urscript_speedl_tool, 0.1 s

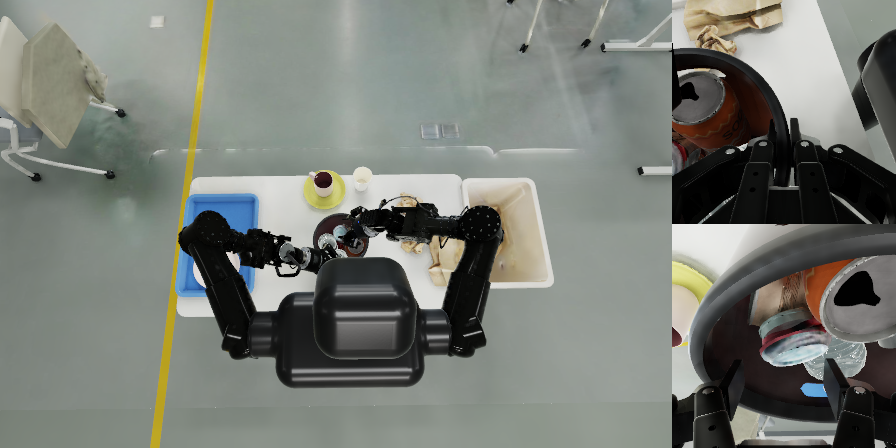R 27 1128 329, -52 84 17, -25 5 -97, 59. L 18 1142 199, 73 68 -5, -16 10 -98, 13. Camera 1375, 0 96 29, 100 0 0

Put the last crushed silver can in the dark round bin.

speedl(in_tool([-0.033, 0.010, -0.083, 0.00, 0.00, 0.00]), a=5) # right
rq_move(86) # right
speedl(in_tool([0.000, 0.000, 0.000, 0.00, 0.00, 0.00]), a=5) # left
rq_move(255) # left
